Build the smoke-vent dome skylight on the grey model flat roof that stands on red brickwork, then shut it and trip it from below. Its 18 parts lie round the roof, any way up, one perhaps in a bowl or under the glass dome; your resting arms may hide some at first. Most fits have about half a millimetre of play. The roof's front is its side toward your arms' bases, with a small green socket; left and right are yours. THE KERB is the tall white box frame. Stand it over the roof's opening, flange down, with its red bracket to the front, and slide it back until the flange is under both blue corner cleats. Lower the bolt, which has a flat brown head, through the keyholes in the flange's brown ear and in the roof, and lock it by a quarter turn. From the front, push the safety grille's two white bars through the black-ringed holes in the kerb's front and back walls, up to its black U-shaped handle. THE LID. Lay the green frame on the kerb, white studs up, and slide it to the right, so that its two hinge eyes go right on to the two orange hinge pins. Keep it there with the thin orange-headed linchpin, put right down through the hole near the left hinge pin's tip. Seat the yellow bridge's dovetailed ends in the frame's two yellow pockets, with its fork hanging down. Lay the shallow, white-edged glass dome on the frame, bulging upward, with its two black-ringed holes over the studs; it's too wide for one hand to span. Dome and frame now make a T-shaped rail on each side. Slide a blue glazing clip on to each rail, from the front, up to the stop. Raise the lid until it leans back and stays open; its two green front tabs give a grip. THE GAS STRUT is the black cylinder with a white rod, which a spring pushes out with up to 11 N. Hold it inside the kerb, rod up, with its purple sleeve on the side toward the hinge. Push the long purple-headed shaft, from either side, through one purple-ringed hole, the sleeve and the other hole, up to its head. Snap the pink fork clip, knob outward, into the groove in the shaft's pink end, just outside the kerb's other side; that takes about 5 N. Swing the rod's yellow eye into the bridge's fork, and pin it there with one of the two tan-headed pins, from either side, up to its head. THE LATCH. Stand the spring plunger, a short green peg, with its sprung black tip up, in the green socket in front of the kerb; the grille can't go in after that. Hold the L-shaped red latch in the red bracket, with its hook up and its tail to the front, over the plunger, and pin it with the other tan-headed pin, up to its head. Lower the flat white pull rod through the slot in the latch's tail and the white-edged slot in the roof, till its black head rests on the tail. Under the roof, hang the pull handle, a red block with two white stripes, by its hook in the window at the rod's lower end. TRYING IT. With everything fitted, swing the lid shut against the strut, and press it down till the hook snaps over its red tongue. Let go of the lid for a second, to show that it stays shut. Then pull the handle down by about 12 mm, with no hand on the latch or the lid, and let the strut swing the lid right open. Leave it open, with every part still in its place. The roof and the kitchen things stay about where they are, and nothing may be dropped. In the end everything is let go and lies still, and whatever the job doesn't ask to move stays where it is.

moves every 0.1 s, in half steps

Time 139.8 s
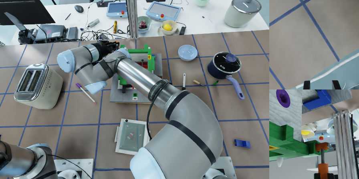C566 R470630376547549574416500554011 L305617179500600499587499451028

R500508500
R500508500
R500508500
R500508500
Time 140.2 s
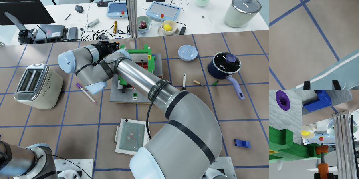C566 R470631376547549574416500553011 L305617179500600499587499451028

R500508500
R500508500
R500508500
R500510500
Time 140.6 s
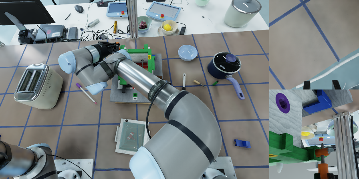C566 R470632376547549574416500553011 L305617179500600499587499451028

R500510500
R500510500
R500508500
R500508500
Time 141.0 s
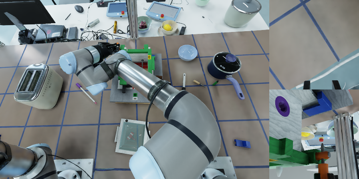C566 R470633376547549574416500553011 L305617179500600499587499451028

R500508500
R500508500
R500510500
R500510500
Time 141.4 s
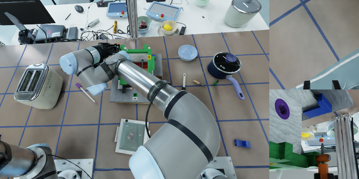C566 R470634376547549574416500553011 L305617179500600499587499451028

R500510500
R500510500
R500506500
R501506498
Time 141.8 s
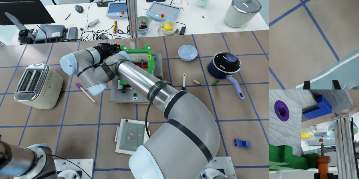C566 R470634376547549574416500554011 L305617179500600499587499451028

R500500500
hold
R498498499
R498496499
R498496499
R496494500
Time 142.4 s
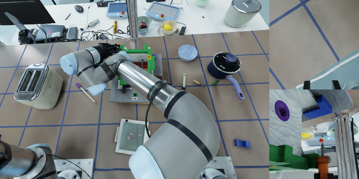C566 R470634376547549574416500553011 L305617179500600499587499451028

R496494500
R496494500
R497494501
R497496501
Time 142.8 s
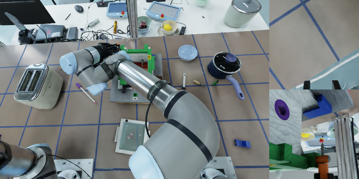C566 R470634376547549574416501554011 L305617179500600499587499451028

R497496501
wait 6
R498502499
R498504499
R498506499
R498508499
R498508499
R498506499
R498506499
R498506499
R498504499
R498504499
R498504499
R498504499
